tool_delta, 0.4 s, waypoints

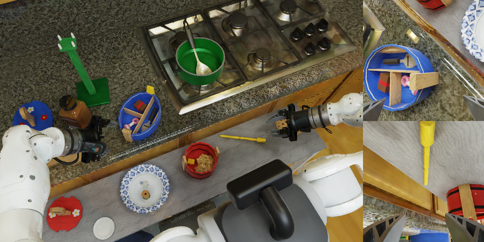R 340 956 470, -76 64 10, -14 0 -99, 39. L -230 845 377, 44 80 42, -28 56 -78, 83. Camera 977, 0 89 46, 100 0 0

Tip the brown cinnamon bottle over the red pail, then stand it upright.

R509506501500500499501 L446510493535509453501
